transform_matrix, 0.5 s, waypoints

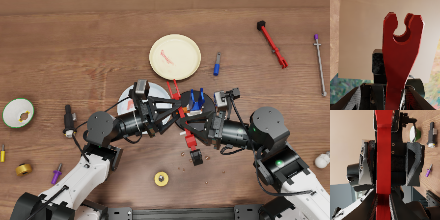R 218 -1 284, 26 95 -14, -6 -13 -99, 12. L 259 13 271, 26 -96 10, 10 13 99, 45. Camera 36 40 917, 32 1 -95, -2 -100 -1
right matrix: 0.963 -0.056 0.265 0.218 -0.270 -0.130 0.954 -0.001 -0.019 -0.990 -0.140 0.284; gripper: 0.012
left matrix: 0.960 0.098 0.262 0.259 0.249 0.126 -0.960 0.013 -0.127 0.987 0.096 0.271; gripper: 0.045

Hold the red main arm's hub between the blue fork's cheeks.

right gripper: 0.000
left matrix: 0.964 0.062 0.260 0.264 0.251 0.127 -0.960 0.011 -0.092 0.990 0.107 0.278; gripper: 0.046
